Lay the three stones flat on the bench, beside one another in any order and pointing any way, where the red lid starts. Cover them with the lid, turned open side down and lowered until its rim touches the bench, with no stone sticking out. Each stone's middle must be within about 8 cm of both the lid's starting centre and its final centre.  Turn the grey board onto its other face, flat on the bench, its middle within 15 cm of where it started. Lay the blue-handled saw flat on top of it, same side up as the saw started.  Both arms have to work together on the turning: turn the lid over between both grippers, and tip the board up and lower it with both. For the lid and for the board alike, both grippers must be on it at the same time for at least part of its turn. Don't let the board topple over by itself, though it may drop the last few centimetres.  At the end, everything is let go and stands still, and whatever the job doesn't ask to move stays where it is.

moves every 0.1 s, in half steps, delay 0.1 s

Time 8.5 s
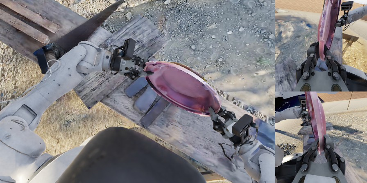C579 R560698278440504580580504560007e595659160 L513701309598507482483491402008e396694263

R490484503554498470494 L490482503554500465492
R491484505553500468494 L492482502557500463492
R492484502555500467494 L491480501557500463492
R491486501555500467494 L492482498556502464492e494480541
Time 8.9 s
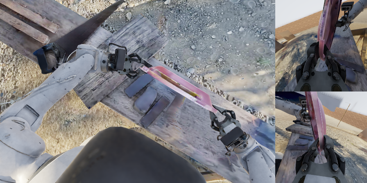C579 R558695278438487578576462554007e594663163 L512697310598489482487533406008e397694263

R491488501553500468494 L492484498555502467492e501484541
R491488501553500468494 L490484499553502468492
R491488501555498467494 L491484496553500468492
R494488501555500467494e485536530 L492486498555500467492
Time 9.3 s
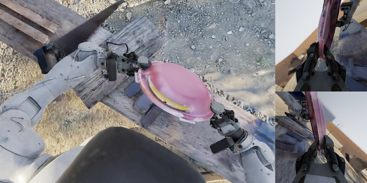C579 R556693277433473569562428532007e593668167 L510693310593474474499569427008e399692270

R494488501555500467494e484534528 L492488498552500466493
R493490500554500470494 L492488498553500468493
R494492501540500478494 L495492499539500476493e519490531
R496492505529500482494 L496492500527500484493e509486530
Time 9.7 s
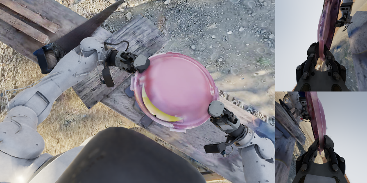C579 R554692276425466557543410501007e591673172 L508690308586465463518589457008e405692274

R498496504515500491540 L497496499514500492493
R499498503505500497540
R500500500500500500536
R500502500500500500516 Le496494509
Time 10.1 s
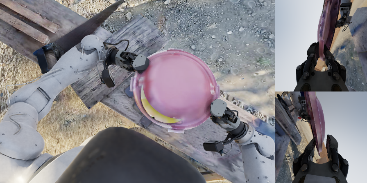C579 R554691277424464554538408492040e590674175 L508690308584464460523591465008e406691277

R500502500500500500505 Le496494509
hold
L499496503
L499496503
